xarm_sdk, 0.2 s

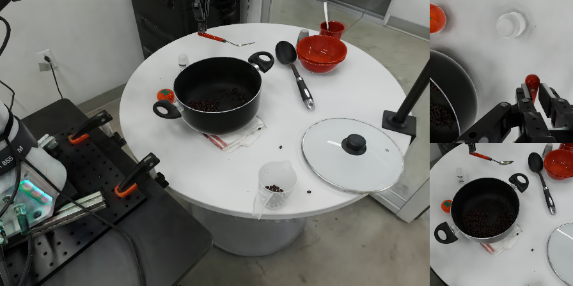R 649 186 145, -19 -16 -97, 82 51 -25, 14. Camera 54 -478 589, 45 48 -75, 70 -71 -4
arm.set_servo_cartesian([648.8, 186.0, 144.6, -165.5, 2.1, 122.5])
arm.set_gripper_position(137)

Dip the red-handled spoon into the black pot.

arm.set_servo_cartesian([672.8, 196.7, 100.9, -170.3, 7.4, 127.5])
arm.set_gripper_position(0)
